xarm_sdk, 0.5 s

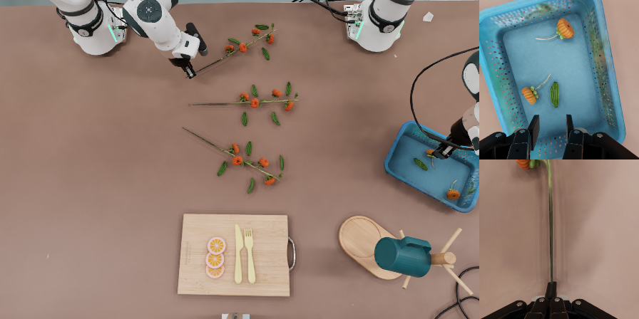R 149 -163 17, -10 17 -98, 88 48 -1, 1. L 503 610 135, 0 0 -100, 70 -71 0, 35. Camera 862 41 1059, -34 -2 -94, 0 100 -2
right.set_servo_cartesian([148.8, -163.0, 16.6, -179.7, -11.3, 118.5])
right.set_gripper_position(12)
left.set_servo_cartesian([503.0, 609.8, 135.5, 180.0, 0.2, 44.4])
left.set_gripper_position(336)

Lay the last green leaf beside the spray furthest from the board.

right.set_servo_cartesian([148.8, -163.0, 16.5, -179.6, -11.3, 118.5])
right.set_gripper_position(0)
left.set_servo_cartesian([504.8, 616.2, 44.3, 180.0, -0.3, 45.5])
left.set_gripper_position(339)
